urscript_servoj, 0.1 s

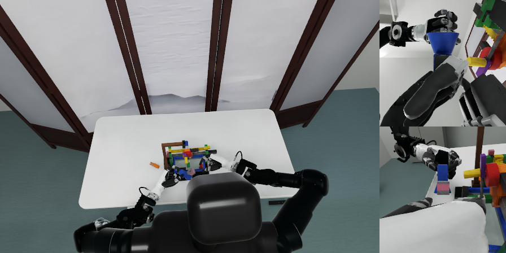R joints 67 -41 -7 105 -38 -17 -4, 363 -28 149, -24 90 -37, 97 20 -15, 35, tips -18 137 187, -13 184 188, -25 143 149, -46 148 144, -68 151 138. L joints -14 35 -23 -107 43 36 -18, 342 69 149, 25 -91 34, 97 20 -16, 23, tips 45 119 189, 45 182 194, 49 130 149, 69 134 140, 89 138 129. Camera -104 41 1182, 57 -2 -82, -4 -100 -1
servoj([1.1767, -0.7196, -0.1148, 1.8311, -0.6672, -0.2997, -0.0683]) # right
rq_move(162) # right
set_thumb([-0.018, 0.137, 0.187]) # right
set_index([-0.013, 0.184, 0.188]) # right
set_middle([-0.025, 0.143, 0.149]) # right
set_ring([-0.046, 0.148, 0.144]) # right
set_little([-0.068, 0.151, 0.138]) # right
servoj([-0.2394, 0.6193, -0.4081, -1.8625, 0.7489, 0.6271, -0.3228]) # left
rq_move(196) # left
set_thumb([0.045, 0.119, 0.189]) # left
set_index([0.045, 0.182, 0.194]) # left
set_middle([0.049, 0.130, 0.149]) # left
set_ring([0.069, 0.134, 0.140]) # left
set_little([0.089, 0.138, 0.129]) # left

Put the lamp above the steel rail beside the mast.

rq_move(148) # right
set_thumb([-0.018, 0.138, 0.186]) # right
set_index([-0.013, 0.183, 0.189]) # right
servoj([-0.2082, 0.5816, -0.4567, -1.8545, 0.7934, 0.6121, -0.2955]) # left
rq_move(255) # left
set_middle([0.049, 0.130, 0.148]) # left
